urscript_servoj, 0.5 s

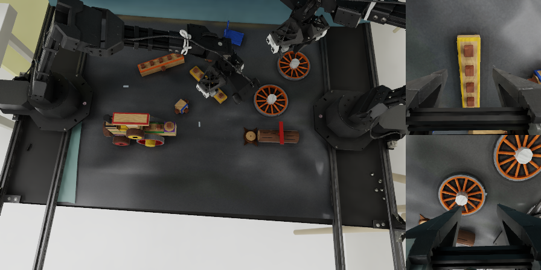R joints -32 -15 30 0 75 33, 141 -237 170, 0 0 -100, 42 -91 0, 42. L joints 7 38 -20 0 73 53, 70 -47 60, 0 0 -100, -71 71 0, 54. Camera -307 -14 811, 27 1 -96, 7 -100 1
servoj([-0.5622, -0.2662, 0.5300, 0.0023, 1.3028, 0.5752]) # right
rq_move(90) # right
servoj([0.1265, 0.6548, -0.3570, 0.0064, 1.2701, 0.9180]) # left
rq_move(43) # left

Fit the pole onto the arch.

servoj([-0.5622, -0.2653, 0.5300, 0.0023, 1.3028, 0.5751]) # right
rq_move(89) # right
servoj([0.1325, 0.7098, -0.3089, 0.0077, 1.1758, 0.9140]) # left
rq_move(42) # left
